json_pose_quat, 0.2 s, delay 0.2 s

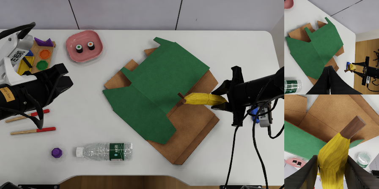R 267 -222 173, 14 51 -85, -99 9 -11, 37. L 233 158 364, 57 -49 -67, 21 -70 69, 0. Camera -5 2 856, 39 -1 -92, 0 -100 1
{"right": {"position": [0.267, -0.222, 0.173], "rotation": [0.234, -0.659, 0.700, 0.144], "gripper": 0.037}, "left": {"position": [0.233, 0.158, 0.364], "rotation": [0.330, 0.889, 0.207, 0.242], "gripper": 0.000}}

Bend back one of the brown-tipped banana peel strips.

{"right": {"position": [0.293, -0.181, 0.216], "rotation": [0.291, -0.643, 0.693, 0.146], "gripper": 0.000}, "left": {"position": [0.258, 0.108, 0.374], "rotation": [0.381, 0.876, 0.233, 0.180]}}
